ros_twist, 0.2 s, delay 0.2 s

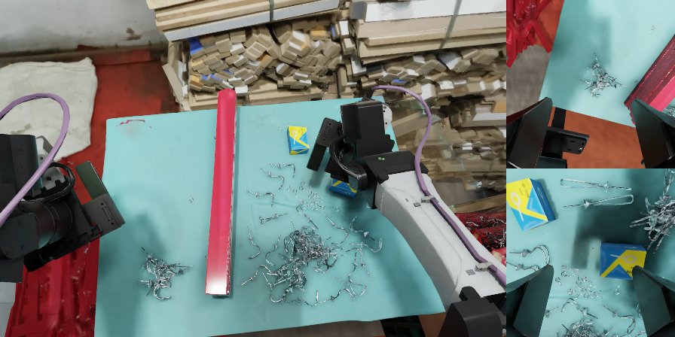R 420 -205 78, 55 -10 -83, -38 -91 -15, 86. L 299 237 216, 40 7 -92, 35 -93 9, 86. Camera 148 -5 764, 38 -3 -92, -10 -99 -1

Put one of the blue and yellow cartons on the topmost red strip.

right_twist: {linear: {x: 0.001, y: 0.003, z: 0.006}, angular: {x: 0.00, y: -0.01, z: 0.01}}
right_gripper: {position: 0.087}
left_twist: {linear: {x: 0.000, y: 0.009, z: -0.005}, angular: {x: 0.02, y: 0.00, z: 0.01}}
left_gripper: {position: 0.087}
